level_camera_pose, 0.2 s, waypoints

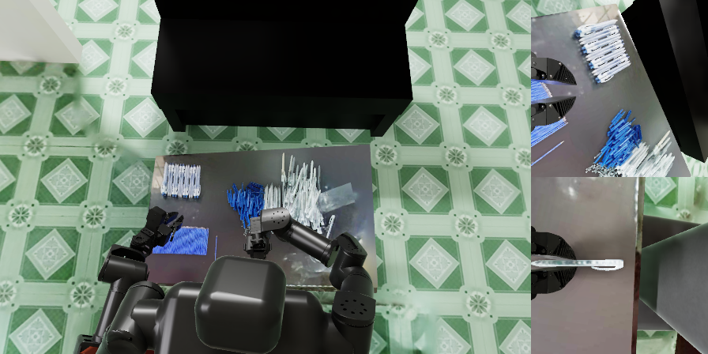R -15 1452 133, 1 96 -26, -100 0 -3, 8. L -308 1318 261, 35 74 57, 86 0 -51, 16. Camera 1467, 1 95 30, 100 -1 0
R496863283501596474400500497008 L423830315535574557586500449016

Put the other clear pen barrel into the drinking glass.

R496862283501596474400500497000
